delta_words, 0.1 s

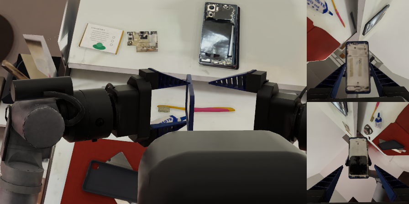R 108 830 411, -85 35 38, -2 71 -71, 100. L 56 857 439, 88 36 32, 3 -70 71, 76. Camera 1071, 0 89 46, 100 0 0

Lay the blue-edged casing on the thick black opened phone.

R right 0 tipaway 0 close 1 L right 0 tipaway 0 close 16
